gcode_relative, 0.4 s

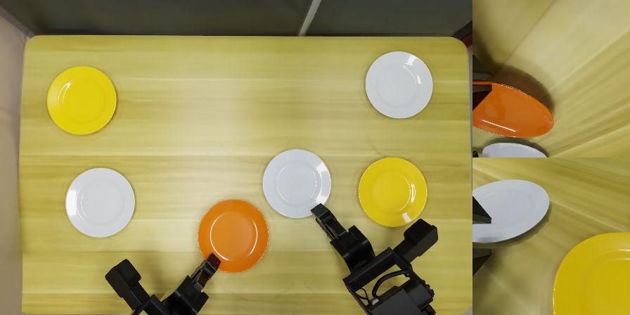R 206 -176 33, 53 36 -76, -62 -44 -65, 27. L 109 48 33, 45 -45 -77, 54 -54 64, 5. Camera 295 4 703, 4 -1 -100, 1 -100 1

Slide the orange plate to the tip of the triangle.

T1 G91 G1 X-0.3 Y0.7 Z-8.0 A0.1 B0.0 C-0.2 S26.0
T2 G91 G1 X0.0 Y0.0 Z0.0 A0.0 B0.0 C0.0 S1.3
